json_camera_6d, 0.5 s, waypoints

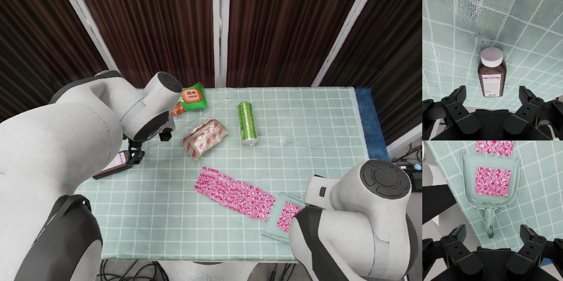R 304 206 699, 12 45 88, 38 -84 38, 85. L -272 31 862, -53 52 67, 31 85 -42, 85. Camera 869, -5 -42 -90
{"right": {"position": [0.304, 0.206, 0.699], "rotation": [-0.917, -0.287, 0.277, 0.379, -0.843, 0.381], "gripper": 0.085}, "left": {"position": [-0.272, 0.031, 0.862], "rotation": [0.786, 0.017, 0.618, 0.311, 0.854, -0.418], "gripper": 0.085}}

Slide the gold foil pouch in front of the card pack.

{"right": {"position": [0.304, 0.205, 0.699], "rotation": [-0.917, -0.287, 0.276, 0.378, -0.845, 0.378], "gripper": 0.085}, "left": {"position": [-0.314, 0.070, 0.911], "rotation": [0.778, 0.000, 0.628, 0.336, 0.845, -0.416], "gripper": 0.085}}
